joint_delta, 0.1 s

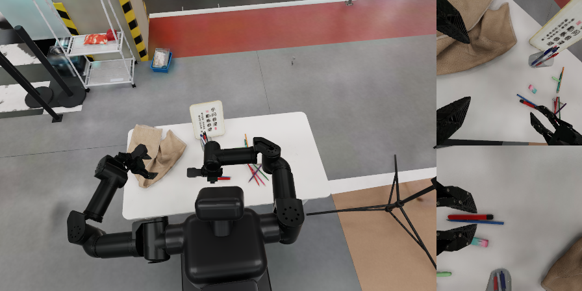R joints -80 -10 92 -96 -91 84 -33, 387 16 80, 27 1 -96, 96 -11 27, 23. L joints -18 71 -18 -109 25 37 -61, 445 312 169, 22 -53 -82, -93 -38 0, 95. Camera -156 10 1437, 48 -3 -88, -11 -99 -2

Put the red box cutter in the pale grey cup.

R483513589526556416572499
